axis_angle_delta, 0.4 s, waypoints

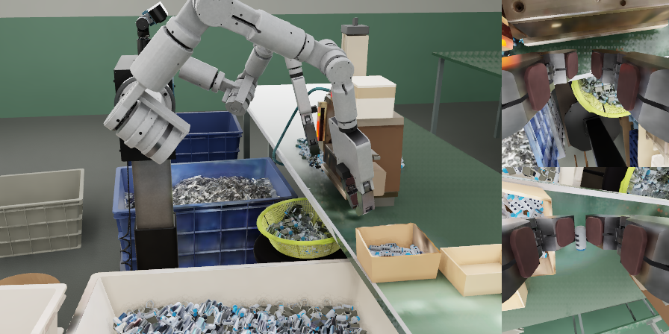R 586 -407 125, 26 27 -93, -16 96 23, 17. L 582 85 129, 23 -17 -96, -19 -97 13, 30. Camera 84 -1769 769, 13 93 -34, 99 -14 0

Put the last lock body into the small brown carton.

right position: 0.4 -2.7 1.3; rotation: -0.61 -0.30 -0.74 3.3; gripper: 1.7
left position: 0.0 0.0 0.0; rotation: 0.41 -0.25 0.87 0.1; gripper: 3.7
